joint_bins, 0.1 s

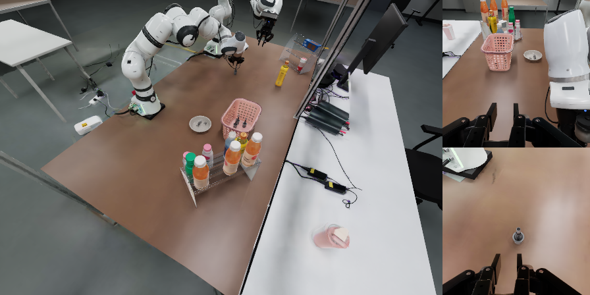R joints 37 47 29 -87 18 149 -73, 332 202 139, -23 52 -82, 92 40 0, 27. L joints -13 -2 -5 -127 -69 124 113, 514 201 345, 6 -82 -56, -100 -7 1, 28. Camera 844 -1156 876, -22 55 -81, 88 46 7

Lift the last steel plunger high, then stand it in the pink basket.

128 128 128 128 128 128 128 78 128 128 128 128 128 128 128 82
